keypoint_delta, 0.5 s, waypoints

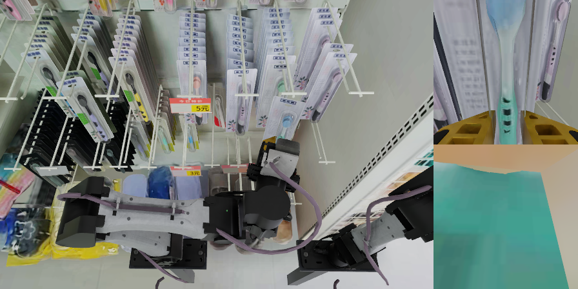R 594 582 412, 2 56 83, 100 2 -4, 94. L 121 556 316, 28 0 96, 96 2 -28, 18. Camera 1371, -2 87 49, 100 2 0

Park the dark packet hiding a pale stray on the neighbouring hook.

R500500500495500500504500500 L502501515489501502523501494
